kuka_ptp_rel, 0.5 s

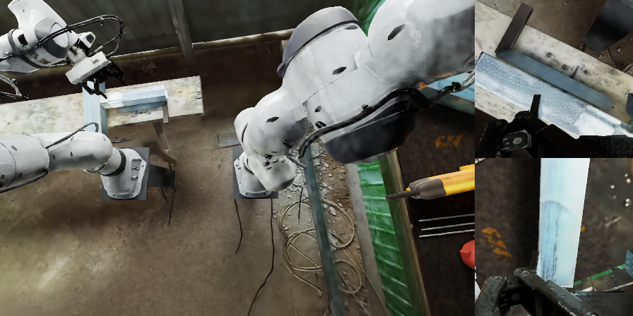R joints -65 -1 -5 -79 -1 79 33, 174 -789 561, 0 -3 -100, 96 -27 1, 88. L joints 3 -18 3 -159 -12 122 -24, 283 278 147, -31 -22 -93, -59 81 0, 87. Camera -113 -212 948, 14 0 -99, -1 -100 0

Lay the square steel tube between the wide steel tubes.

R: PTP_REL {A1 -3.38, A2 3.18, A3 0.38, A4 4.15, A5 0.48, A6 -2.36, A7 1.57}
